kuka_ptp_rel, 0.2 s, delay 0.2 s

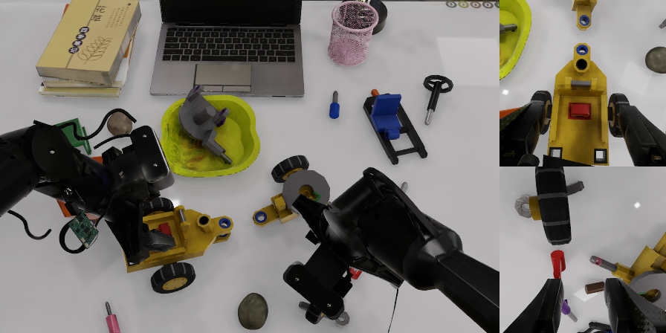R joints 28 91 -59 -14 47 -98, 301 -166 88, 27 -6 -96, 64 76 13, 34. L joints -21 104 -75 -27 54 62, 338 85 119, 16 -45 -88, -95 -33 0, 63. Camera 6 -37 726, 56 -1 -83, -1 -100 0

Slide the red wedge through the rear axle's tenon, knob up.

R: PTP_REL {A1 0.11, A2 0.27, A3 -0.11, A4 -0.24, A5 0.14, A6 0.04}
R: GRIP(34.1)
L: GRIP(63.1)
